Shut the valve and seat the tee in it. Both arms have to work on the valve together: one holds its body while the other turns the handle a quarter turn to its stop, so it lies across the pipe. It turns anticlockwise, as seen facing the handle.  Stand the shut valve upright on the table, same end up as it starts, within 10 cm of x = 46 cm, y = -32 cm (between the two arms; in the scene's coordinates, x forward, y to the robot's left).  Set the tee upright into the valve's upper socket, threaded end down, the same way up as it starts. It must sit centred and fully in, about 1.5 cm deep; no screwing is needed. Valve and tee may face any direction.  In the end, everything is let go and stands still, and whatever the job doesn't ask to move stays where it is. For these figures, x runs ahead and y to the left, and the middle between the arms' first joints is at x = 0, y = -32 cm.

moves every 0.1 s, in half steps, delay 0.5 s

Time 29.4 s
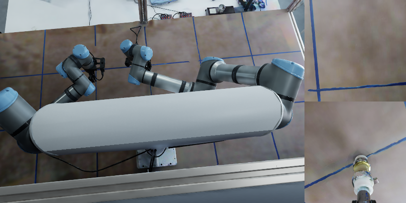C573 R496844399543588481541499591024 L407830390500600500504500400075

R502462500500500500511
R515432494
R528406490
R552394478
R578392469
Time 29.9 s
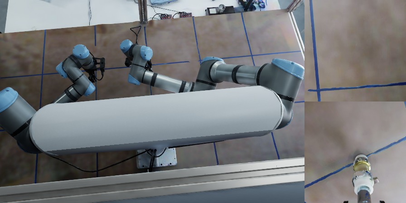C573 R496843399543588481541499591049 L407830390500600500504500400075

R578410469
R571428472
R551454482
R534472489
R519486495
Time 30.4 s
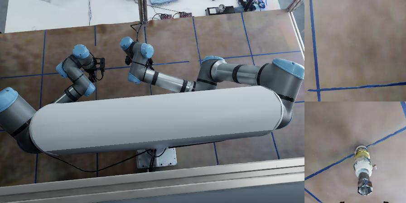C573 R499833398543588481541499591060 L407830390500600500504500400075

R510494498
R506498499
R506500501
R504500503
hold
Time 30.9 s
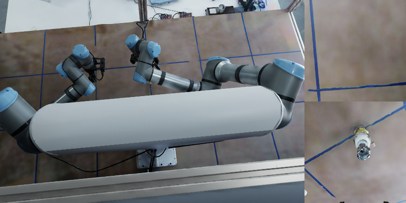C573 R508823394543588481541499591060 L407830390500600500504500400075

hold
hold
hold
hold
hold
